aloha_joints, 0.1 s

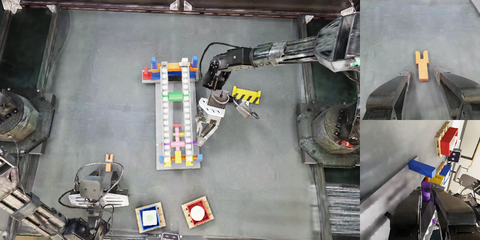R joints -20 21 25 60 70 126, -47 -71 67, -80 18 -58, -59 -4 80, 12. L joints -48 39 12 34 92 -157, -129 192 13, 87 2 -50, 2 -100 0, 34. Camera -209 -11 784, 29 0 -96, 3 -100 1
[-0.836, 0.686, 0.215, 0.593, 1.611, -2.732, 0.47, -0.341, 0.375, 0.430, 1.050, 1.220, 2.205, 0.17]

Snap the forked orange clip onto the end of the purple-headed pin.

[-0.836, 0.685, 0.215, 0.593, 1.612, -2.733, 0.00, -0.341, 0.375, 0.430, 1.050, 1.220, 2.205, 0.00]
